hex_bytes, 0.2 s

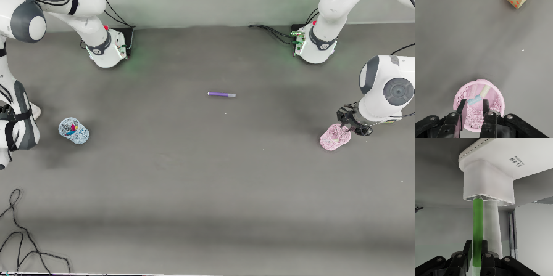R -868 914 514, -30 30 90, -95 -1 -31, 14. L 504 908 368, 12 98 13, 70 1 -71, 23. Camera 1057, -3 94 34, 100 4 0

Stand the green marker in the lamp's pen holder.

841802819800800800FFD800800800800800800BA4
